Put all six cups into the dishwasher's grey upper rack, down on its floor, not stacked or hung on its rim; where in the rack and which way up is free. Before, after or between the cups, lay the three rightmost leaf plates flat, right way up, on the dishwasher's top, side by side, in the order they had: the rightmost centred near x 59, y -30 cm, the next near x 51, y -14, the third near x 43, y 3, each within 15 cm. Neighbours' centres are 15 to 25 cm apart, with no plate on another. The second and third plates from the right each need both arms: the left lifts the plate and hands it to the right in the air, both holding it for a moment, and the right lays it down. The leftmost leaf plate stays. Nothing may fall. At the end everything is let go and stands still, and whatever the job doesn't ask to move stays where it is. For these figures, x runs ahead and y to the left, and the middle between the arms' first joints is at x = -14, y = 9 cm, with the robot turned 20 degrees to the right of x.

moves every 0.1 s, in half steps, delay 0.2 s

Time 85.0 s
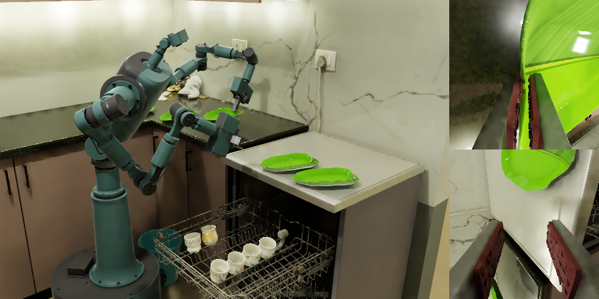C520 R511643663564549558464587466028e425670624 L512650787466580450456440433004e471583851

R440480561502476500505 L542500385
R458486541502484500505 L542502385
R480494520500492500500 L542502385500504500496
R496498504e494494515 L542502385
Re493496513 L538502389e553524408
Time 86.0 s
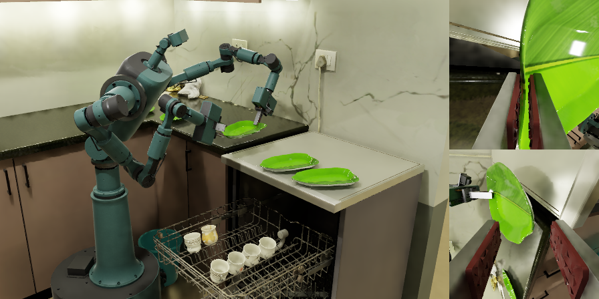C520 R496638678551548571473588460032e422667632 L533649733465580451453440435004e500581810

Le502514502
hold
hold
hold
hold
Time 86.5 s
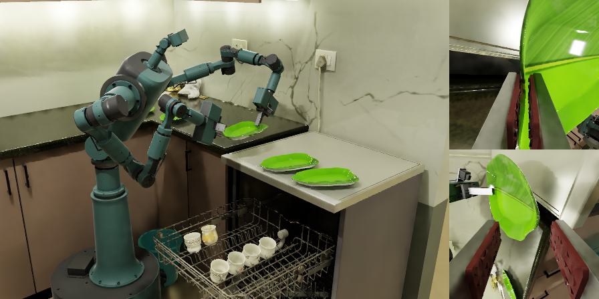C520 R496638678551548571473588460032e422667632 L534650731465580452453440435004e501582808

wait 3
R503514510
R508526521500502502500
R511534527
R513536529
R515532527
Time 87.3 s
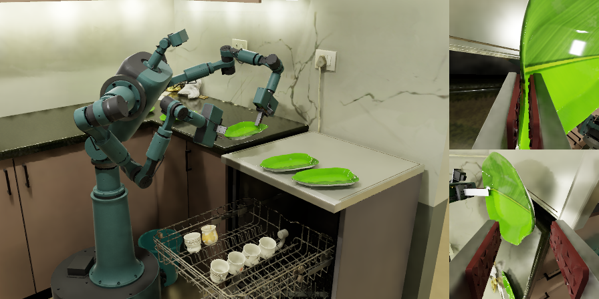C520 R498642680552548571471588461032e419668631 L534650731465580452453440435004e501582808

R515524525
R514518523
R514514521
R507508511498500500467
R502502504498500500467
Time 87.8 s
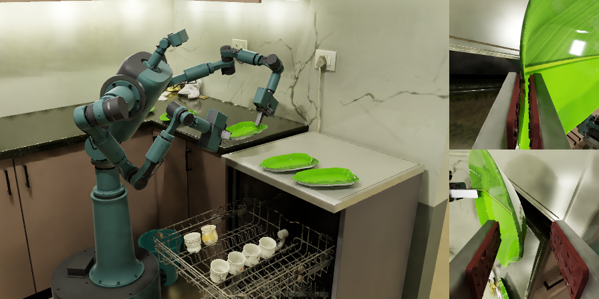C520 R502649688552549571471587461032e416669631 L534650731465580452453440435004e501582808

R500500500500500500482
R500500500500500500492
R500500500500500500492
R500500500500500500492
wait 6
L500500500500500500524
L500500500500500500524
L500500500500500500513
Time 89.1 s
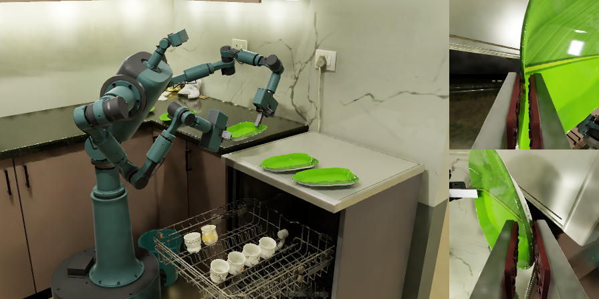C520 R502649689551549570471587460008e416668631 L534650731465580452453440435014e501583808

hold
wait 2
L507486509
L512472517
R512512497500510500492 L516452533500500500511
R523526493498518498492 L519436546500500500511e497494508
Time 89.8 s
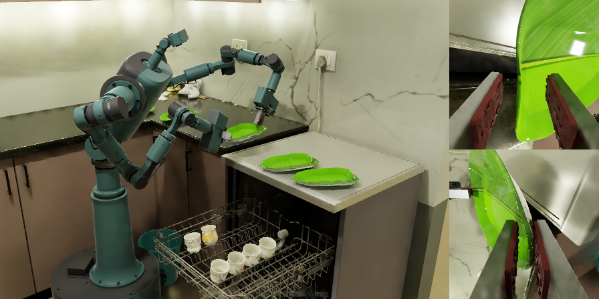C520 R502650689551550570471587460008e414668632 L535647733465580452454440435028e500582809

R535542492496528498492 L510432555500500500535e492494523
R545552491498538498492 L499436562500500500532
R531550493498528498492 L497450549500500500532
R516544496498514498492 L499464532500500500516
R508534497498506500492 L500482518500500500505
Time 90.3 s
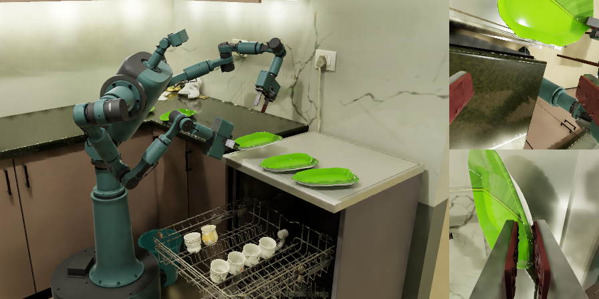C520 R511660686567550555463587466008e407669633 L537632746464580452454440435075e499579813

R502524500 L500496504
R500510500500500500514
R500504500502500500514 Le502510502
R500502500500500500507 Le502510502
hold
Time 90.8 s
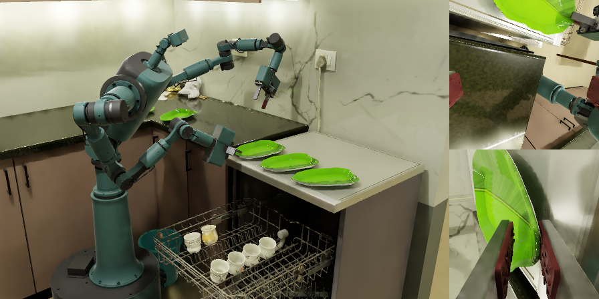C520 R512666686570550552463587467022e402669632 L537628749465580451453440435085e498577814

hold
hold
R487490491
R474482481
R463468472
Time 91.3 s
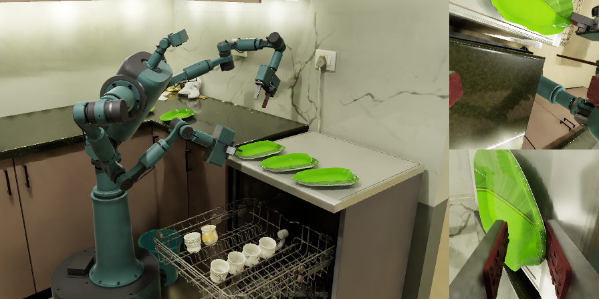C520 R512665685570550552462587468022e401669632 L537628749465580451453440435085e498578815

R454456467
R454448447500500500540
R456446426500500500540
R469460439500500500540e500498504
R483474456500500500531e505498506
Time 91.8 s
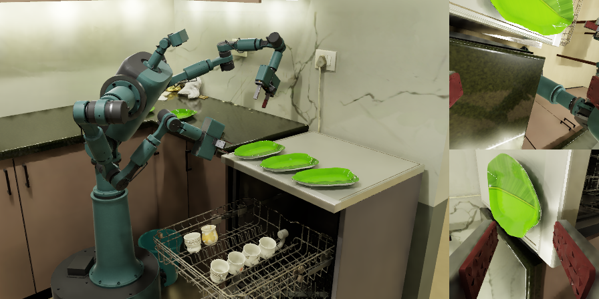C520 R500653673569550552462587467055e398669632 L537628749465580451453440435085e498578815

R491486477502500500513
R497496494
hold
hold
hold
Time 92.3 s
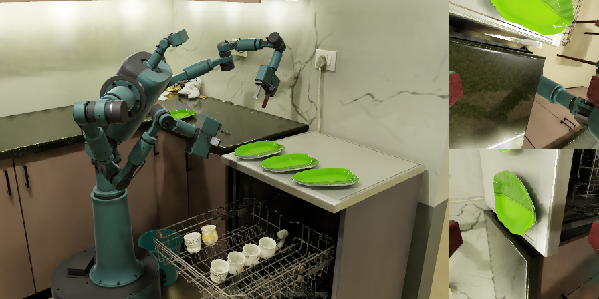C520 R497649667570549552462587468086e399669632 L537628749465580451453440435085e498578815

hold
hold
hold
hold
hold
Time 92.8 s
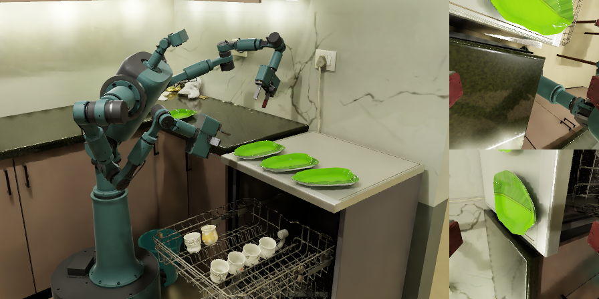C520 R497649667570549552462587468086e399669632 L537628749465580451453440435085e498578815

hold
hold
hold
hold
hold
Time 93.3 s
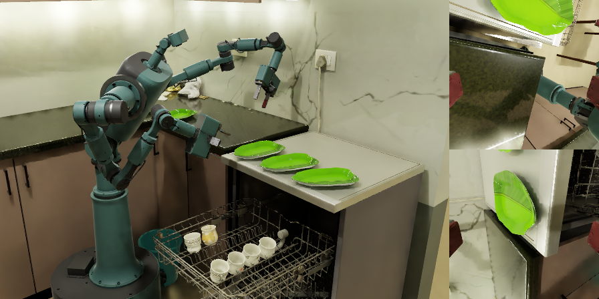C520 R497649667570549552462587468086e399669632 L537628749465580451453440435085e498578815

done
